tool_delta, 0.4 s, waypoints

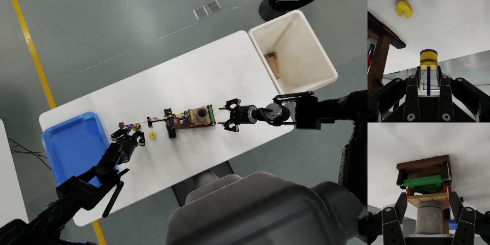R 170 835 130, -60 80 8, -9 3 -100, 62. L -208 781 74, 13 71 69, -98 0 18, 33. Camera 926, 0 99 12, 100 0 0

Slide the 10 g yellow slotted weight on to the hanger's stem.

R500500500500500500501 L505499506500500500467
